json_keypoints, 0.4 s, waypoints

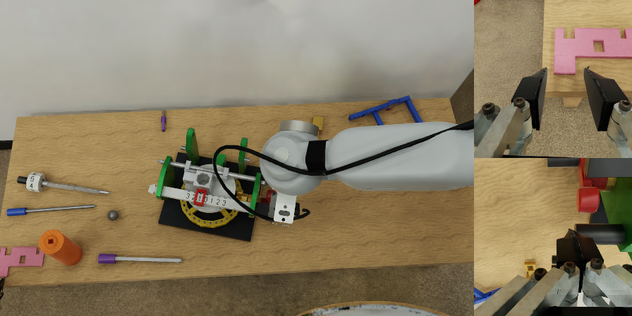R 465 -68 321, 26 -6 -96, 24 97 0, 0. L 311 534 254, 77 -3 -64, -4 -100 0, 36. Camera 129 45 1214, 41 -3 -91, -6 -100 0
{"right": {"points": [433.8, -60.4, 437.1, 462.6, -77.5, 321.5, 467.5, -58.2, 321.5]}, "left": {"points": [218.6, 537.6, 329.7, 310.0, 505.4, 253.6, 312.4, 561.7, 253.5]}}

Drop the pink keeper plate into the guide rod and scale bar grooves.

{"right": {"points": [433.8, -60.2, 437.1, 462.5, -77.6, 321.5, 467.4, -58.2, 321.5]}, "left": {"points": [238.8, 535.8, 309.2, 330.0, 503.2, 232.8, 332.6, 560.1, 232.8]}}
